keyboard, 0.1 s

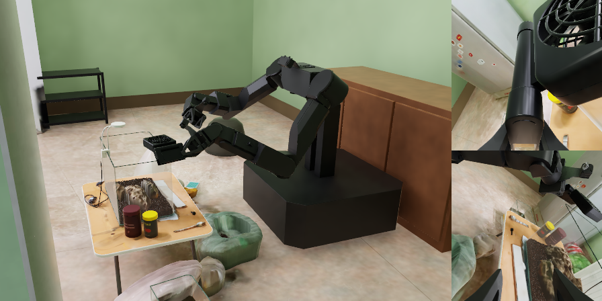R -134 551 1859, 17 18 -97, -75 -62 -24, 42. L -154 546 1458, -63 26 -73, -46 63 62, 21. Camera 800, 0 34 94, 100 0 0

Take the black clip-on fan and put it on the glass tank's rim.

L> f4 x21
